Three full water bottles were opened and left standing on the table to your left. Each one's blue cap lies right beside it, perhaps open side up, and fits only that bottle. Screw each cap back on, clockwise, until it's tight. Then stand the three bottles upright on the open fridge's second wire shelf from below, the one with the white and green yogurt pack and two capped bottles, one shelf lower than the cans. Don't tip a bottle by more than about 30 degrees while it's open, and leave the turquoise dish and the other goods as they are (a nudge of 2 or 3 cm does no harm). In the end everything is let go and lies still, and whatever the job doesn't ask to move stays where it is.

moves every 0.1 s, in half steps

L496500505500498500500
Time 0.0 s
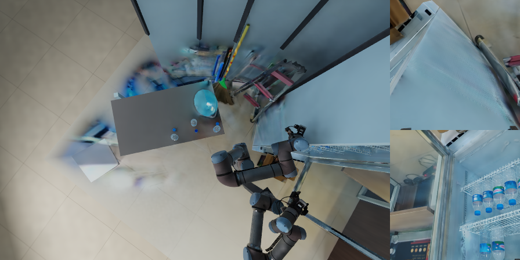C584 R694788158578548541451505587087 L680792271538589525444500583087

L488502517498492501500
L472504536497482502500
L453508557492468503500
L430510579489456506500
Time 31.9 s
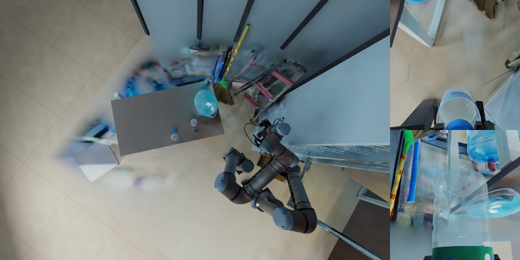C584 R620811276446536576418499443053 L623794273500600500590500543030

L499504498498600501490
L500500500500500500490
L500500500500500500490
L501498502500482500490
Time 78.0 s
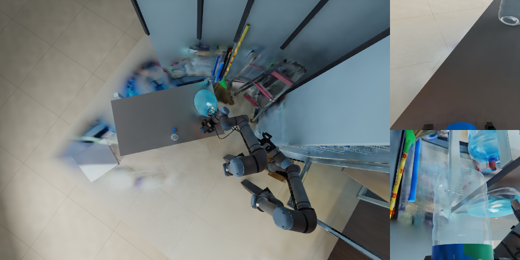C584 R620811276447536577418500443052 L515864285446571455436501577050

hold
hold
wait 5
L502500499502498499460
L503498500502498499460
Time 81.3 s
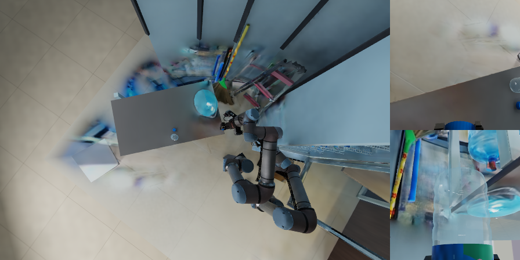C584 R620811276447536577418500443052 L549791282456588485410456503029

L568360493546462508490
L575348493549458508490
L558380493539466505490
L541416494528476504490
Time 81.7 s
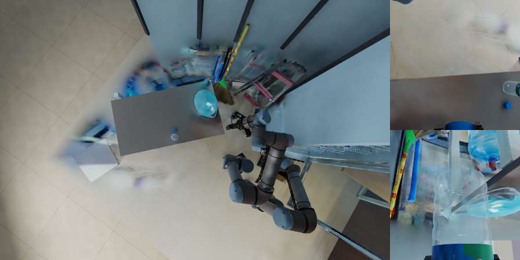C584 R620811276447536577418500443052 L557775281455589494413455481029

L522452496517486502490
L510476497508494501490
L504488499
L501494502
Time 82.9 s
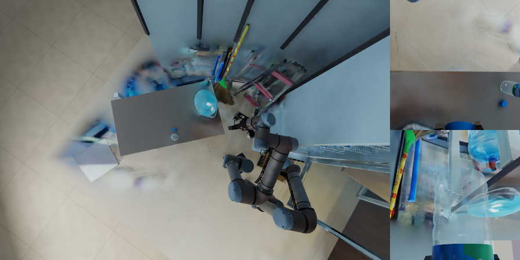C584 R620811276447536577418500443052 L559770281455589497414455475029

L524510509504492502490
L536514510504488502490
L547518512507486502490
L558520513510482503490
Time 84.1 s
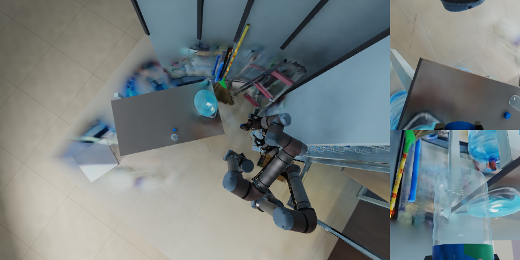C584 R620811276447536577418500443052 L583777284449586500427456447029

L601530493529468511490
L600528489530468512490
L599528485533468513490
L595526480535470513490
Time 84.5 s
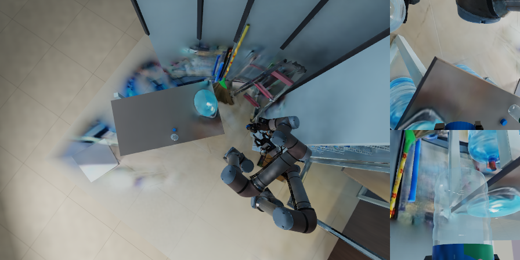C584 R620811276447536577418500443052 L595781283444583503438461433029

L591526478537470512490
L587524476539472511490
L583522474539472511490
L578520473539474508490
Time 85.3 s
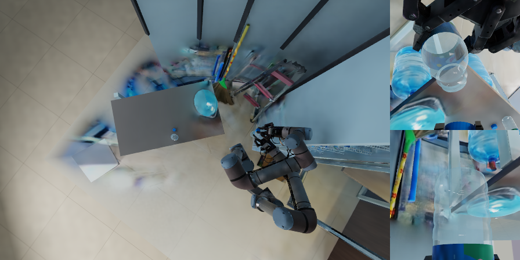C584 R620811276447536577418500443052 L614785278436576515457482412029

L548512473535484503490
L542510476532486503490
L537508479528488501490
L529508482523490500490
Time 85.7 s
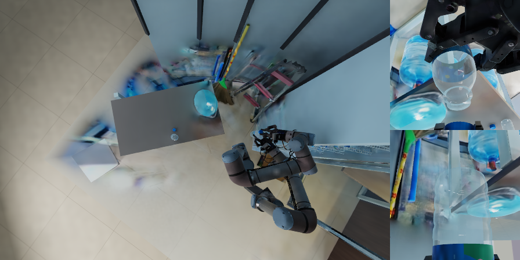C584 R620811276447536577418500443052 L620787275435572522462494408029

L523506485518492501490
L517506489513494500490
L510504493508496501490
L505502496
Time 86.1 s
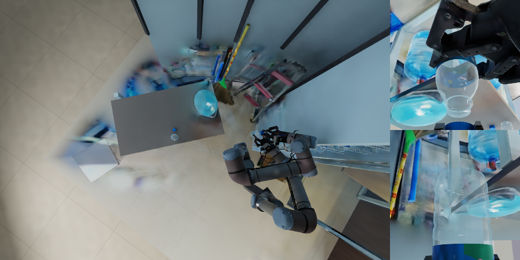C584 R620811276447536577418500443052 L622787274434571524465499406029

L502502496
hold
hold
hold
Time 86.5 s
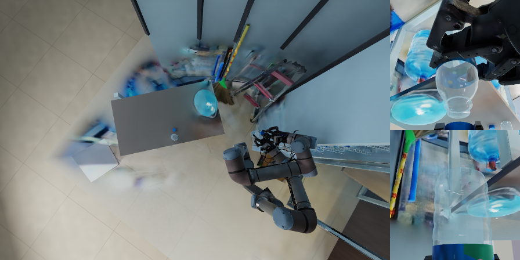C584 R620811276447536577418500443052 L622787273434571525465500406029

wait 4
L501504502
L500508503
L500512503
L500516503
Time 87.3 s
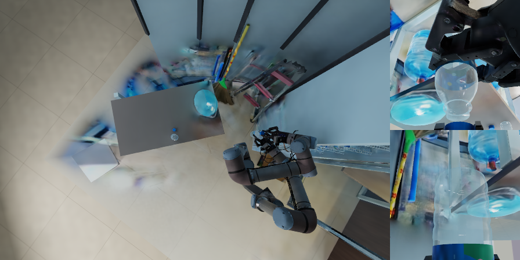C584 R620811276447536577418500443052 L622788273433570525465500406029

L498516501
L498516501
L498514501
L500510503
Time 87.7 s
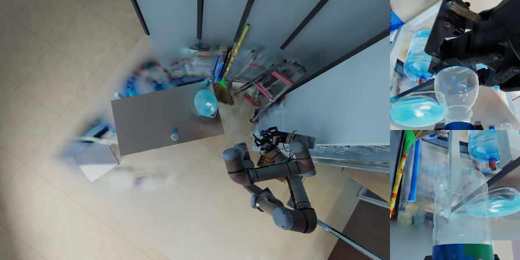C584 R620811276447536577418500443052 L622790273433570525465500406029

L501506502
L500502500500500500521
L500500500500500500521
L500498500500500500521
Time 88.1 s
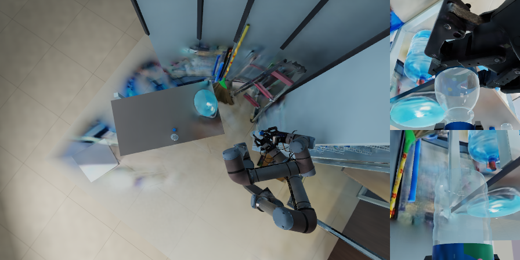C584 R620811276447536577418500443052 L622791273433570525465500406030

L500498500500500500521
L500496500493500485519
L500494500490500470500
L500494500484500457500
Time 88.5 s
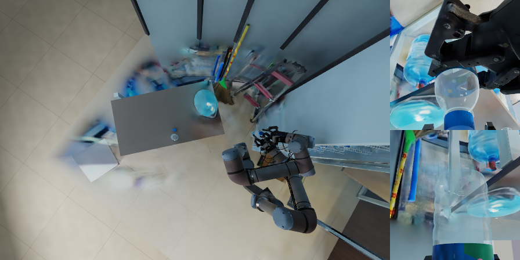C584 R620811276447536577418500443052 L622790273437574523465500406050

L500494500481500449500
L501496502480500445500
L501498502479500443500
L501500502481500442500
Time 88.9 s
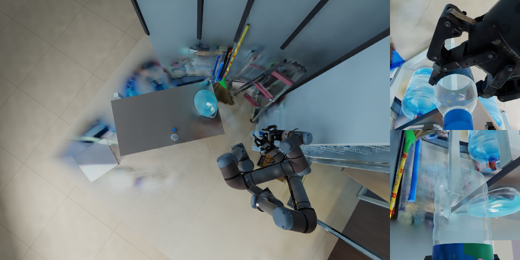C584 R620811276447536577418500443052 L622790273455588516465499406050

L501502502481500442500
L501502502482500443500
L501506502483500448500
L501504502486500455500
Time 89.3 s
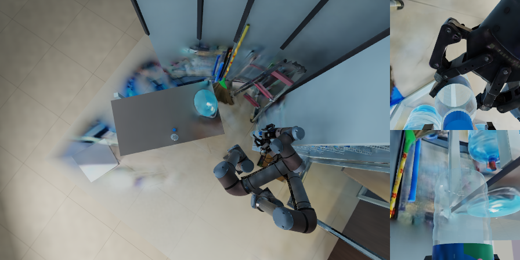C584 R620811276447536577418500443052 L622791273477597508466499406050

L501506502488500461500
L501506502489500466500
L501506502488500469500
L501508502490500470500
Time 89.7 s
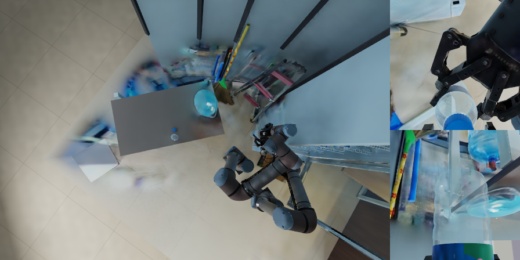C584 R620811276447536577418500443052 L622792273492600503466500406050

L501506502492500476500
L501504502495500484500
L500502500498500491500
hold
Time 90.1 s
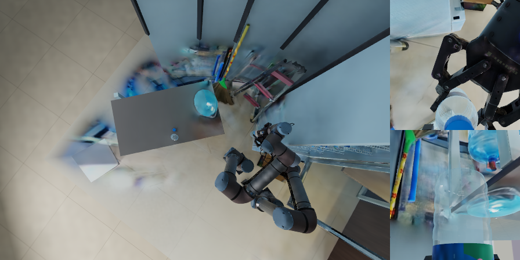C584 R620811276447536577418500443052 L622792273499600500466500406050

hold
hold
hold
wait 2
L501504502500500500460
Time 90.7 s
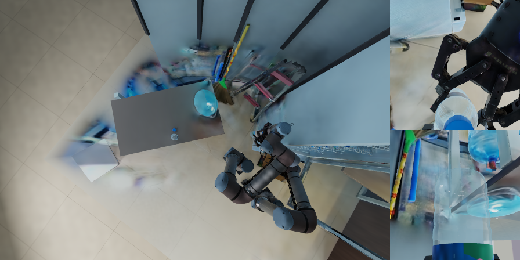C584 R620811276447536577418500443052 L622792273500600500466500406050

L501504502500500500460
L501506502500500500460
L501508502
L501508502500500500461
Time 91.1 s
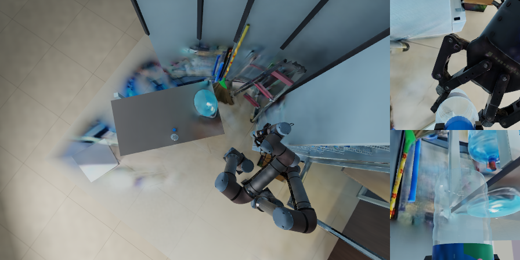C584 R620811276447536577418500443052 L623793273500600501466501406029

L501508502500500500470
L500508500498500501470
L500506500498500501470
R498496501 L500504500
R498496501
R498496501
R498496501
R498494501
R497496500
R499496498
R499496498
R500496500
hold
L500504500498504501490
L500504500498508501490
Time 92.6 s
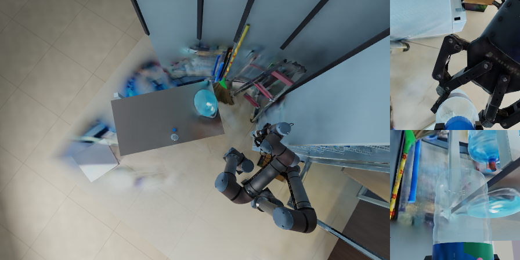C584 R620812276447536577418500443052 L623793273500600501465501406029

L500504500498512501490
L500504500498514501490
L500502500498516501490
L500502500498516501490
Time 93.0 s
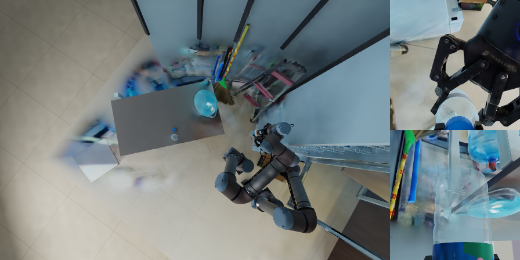C584 R620812276447536577418500443052 L623793273500600501460501408029

L500502500498538501490
L500502500498558501490
L500502500500576500490
L500502500500588500490
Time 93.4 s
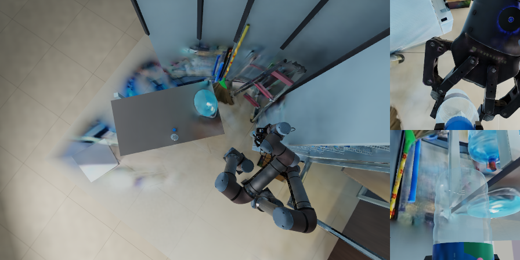C584 R620812276447536577418500443052 L623793273500600501444501417029

L500502500498594501490
L500502500498608501490
L500502500498636501490
L500504500498644501490
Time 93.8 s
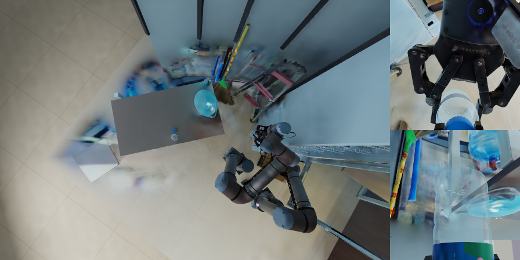C584 R620812277447535577418500443052 L622793273500600500422500437029

L500504500500636500490
L500504500500622500490
L500504500500612500490
L500504500500606500490
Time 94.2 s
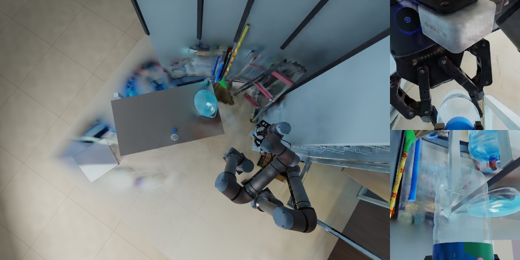C584 R620812277447535577418500443052 L623793274501600500401501486030

L500500500500500500490
L500500500500500500490
L500498500500480500490
L500496500500482500490
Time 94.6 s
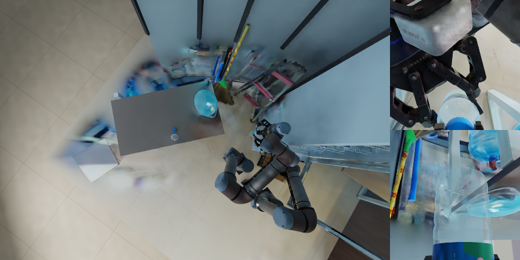C584 R620812277447535577418500443052 L623793274501600500400501495030

L499494498500490500490
L499494498
L499494498
L500496500
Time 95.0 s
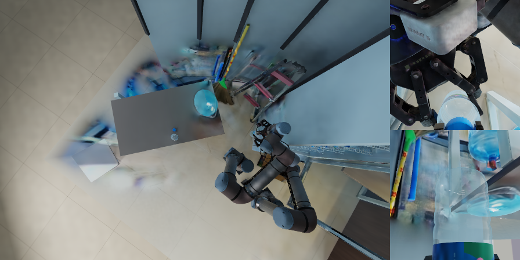C584 R620811277447535577418500443052 L622793273501600500400501492030

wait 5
L500498500500516500490
L500500500500532500490
L500500500500546500490
L500500500500556500490
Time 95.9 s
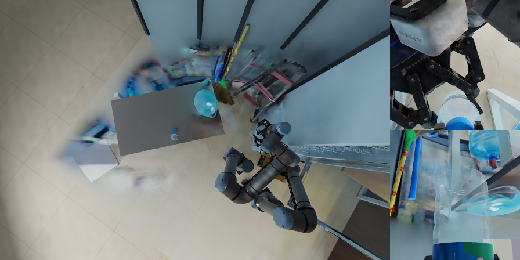C584 R620811277447535577418501443052 L622793273501600500400501502030

R502504499 L500500500500546500490
R502504499 L500500500500534500490
R502504499 L500500500500520500490
R502504499 L500502500500510500490
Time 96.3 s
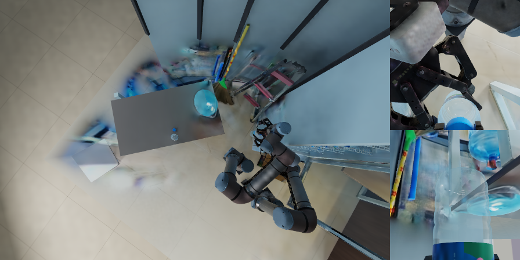C584 R620811277447535577418500443052 L622792273501600500402501518029

R502504499
R502504499
R502504499
R502504499
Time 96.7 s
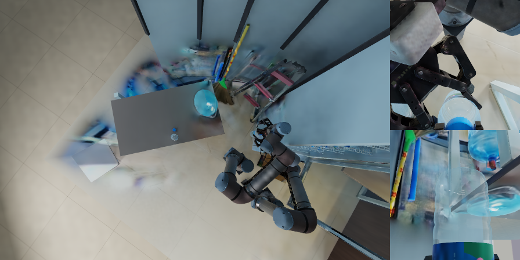C584 R620811276447535577418500443052 L623792273501600500402501519029

R500504500
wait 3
L498496501
L498492501
L498492501
L500492500
L500494500
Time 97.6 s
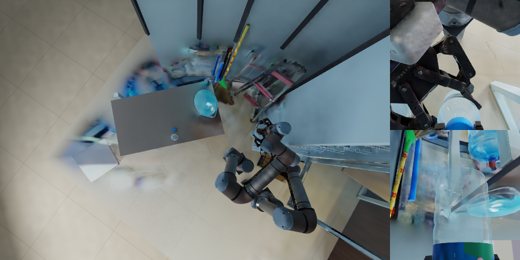C584 R620811276447535577418500443052 L622793273501600500402501519029

L500494500
L500494500
L500494500
L500496500
L501496502
R500504500
R500504500
R500506500 L501498502502500499521
R500506500 L501500502502500499521
